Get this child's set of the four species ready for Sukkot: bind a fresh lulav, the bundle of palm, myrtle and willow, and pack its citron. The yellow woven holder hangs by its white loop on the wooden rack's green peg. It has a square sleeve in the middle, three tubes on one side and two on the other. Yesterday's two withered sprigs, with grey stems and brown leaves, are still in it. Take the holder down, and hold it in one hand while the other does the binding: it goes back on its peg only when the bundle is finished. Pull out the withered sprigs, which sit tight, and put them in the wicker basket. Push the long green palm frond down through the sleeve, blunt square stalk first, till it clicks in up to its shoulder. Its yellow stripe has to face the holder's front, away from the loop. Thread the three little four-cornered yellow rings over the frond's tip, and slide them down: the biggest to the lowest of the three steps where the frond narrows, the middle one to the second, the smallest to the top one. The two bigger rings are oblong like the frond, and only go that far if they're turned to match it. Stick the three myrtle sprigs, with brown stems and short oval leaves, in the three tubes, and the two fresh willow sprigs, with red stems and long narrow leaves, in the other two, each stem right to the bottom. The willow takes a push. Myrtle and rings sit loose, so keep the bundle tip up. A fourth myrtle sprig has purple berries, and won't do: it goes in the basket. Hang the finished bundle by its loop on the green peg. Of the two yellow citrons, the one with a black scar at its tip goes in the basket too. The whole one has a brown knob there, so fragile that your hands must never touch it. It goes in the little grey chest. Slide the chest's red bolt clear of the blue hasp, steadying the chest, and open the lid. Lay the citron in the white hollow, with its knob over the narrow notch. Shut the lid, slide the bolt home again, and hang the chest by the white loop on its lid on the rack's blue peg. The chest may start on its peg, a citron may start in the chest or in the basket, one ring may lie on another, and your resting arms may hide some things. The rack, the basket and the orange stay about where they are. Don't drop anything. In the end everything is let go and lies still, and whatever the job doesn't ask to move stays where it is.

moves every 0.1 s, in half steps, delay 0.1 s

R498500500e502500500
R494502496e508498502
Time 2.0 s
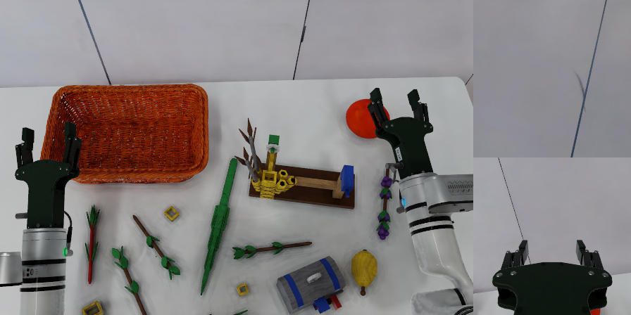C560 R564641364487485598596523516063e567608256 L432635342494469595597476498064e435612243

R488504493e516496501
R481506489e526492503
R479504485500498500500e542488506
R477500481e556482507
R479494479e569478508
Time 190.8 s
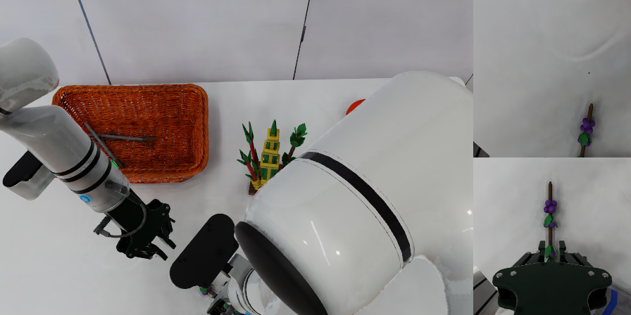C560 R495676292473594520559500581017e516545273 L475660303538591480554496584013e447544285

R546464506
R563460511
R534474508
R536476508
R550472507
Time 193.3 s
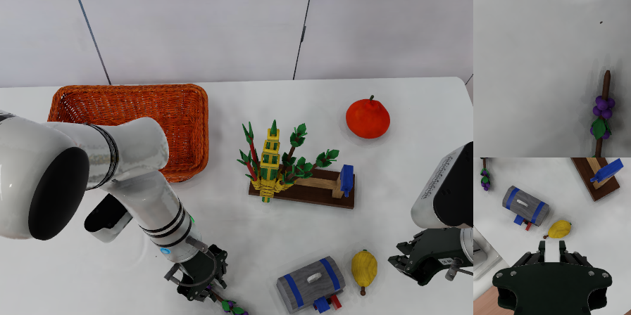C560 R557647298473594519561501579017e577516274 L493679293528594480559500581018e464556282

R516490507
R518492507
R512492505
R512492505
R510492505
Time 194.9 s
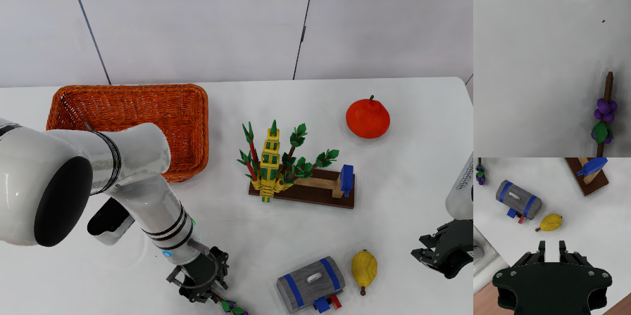C560 R563644300472594520560501580017e577514273 L494681293529594480559499581018e464558282

L498510496
L498512498
L498514500
L498510496
L498510496
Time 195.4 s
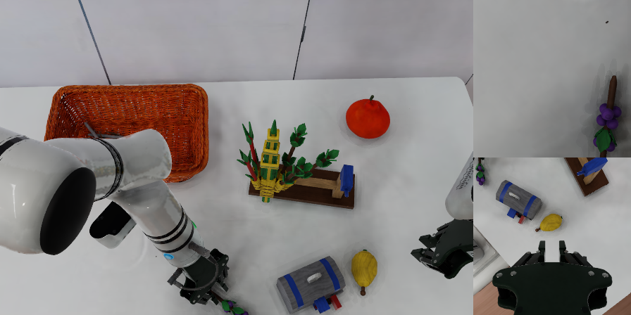C560 R563644300472594520560501580017e577514273 L494684293529594480559499581018e464561282

L498514496
L498512496
L498512496
L498512498
L498510496
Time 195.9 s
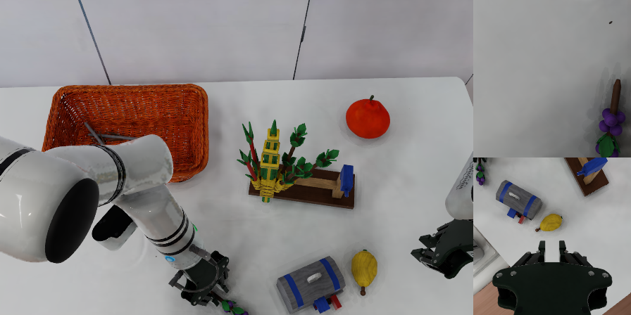C560 R563644300472594520560501580017e577514273 L494687293529594480559499581018e464564281

L498506496
L498504498
L498502496500502502481
L498502498500502502481
L496500498500500502490
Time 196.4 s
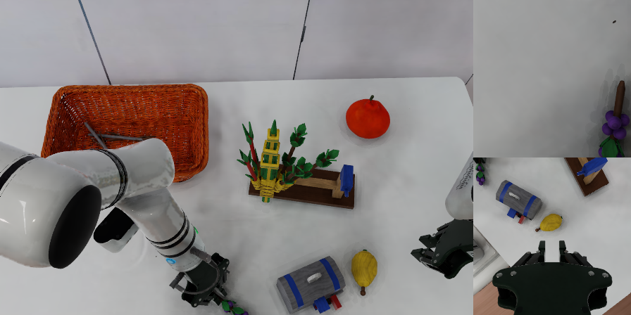C560 R563644300472594520560501580017e577514273 L494688293528594480559499581008e464565281

L496500498500500500495
L498500498500500500495
L500500500500500500495
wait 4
L500478500
L500456500
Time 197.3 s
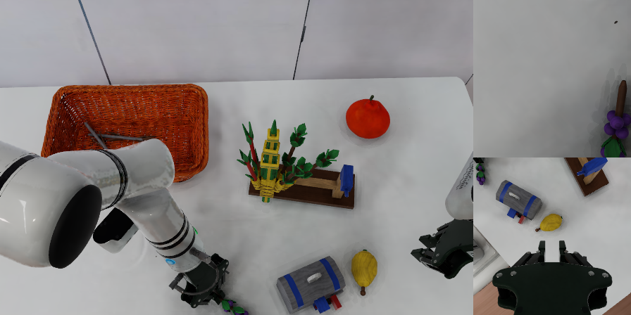C560 R563644300472594520560501580017e577514273 L494688293528594480559500581005e464565281

L497436522504494500495
L492428542506488498495
L485438559508482496495
L482452567510478495495
L479460565510478495495
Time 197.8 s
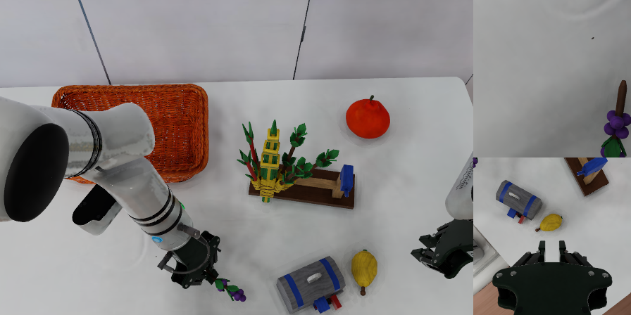C560 R563644300472594520560501580017e577514273 L491675297529594484554498584005e462551283

L486472545506486498495
L484474545506484498495
L483470553508480496495
L478464567510476495495
L484476545506484498495
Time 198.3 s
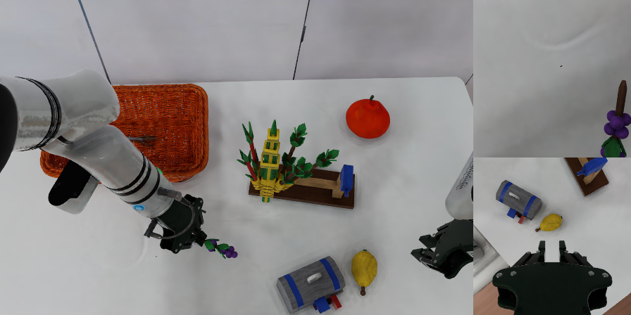C560 R563644300472594520560501580017e577514273 L487667310533594495540491591005e457545284

L484476545506484498495
L481470557508478496495
L474464570510476495495
L483476547508484498495
L485476547508482498495
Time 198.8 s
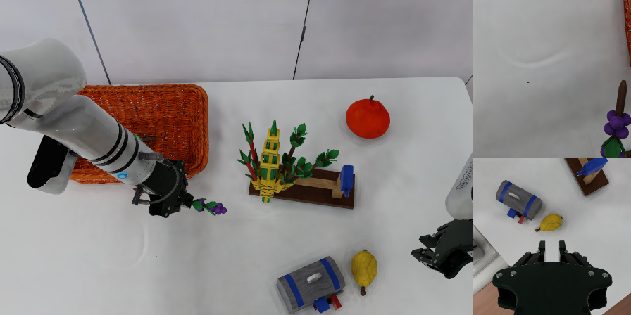C560 R563644300472594520560501580017e577514273 L481660325535593508522483596005e452541284

L481472555508478496495
L478468567510476495495
L476474567512472495495
L478476567512470493495
L483482551508476496495
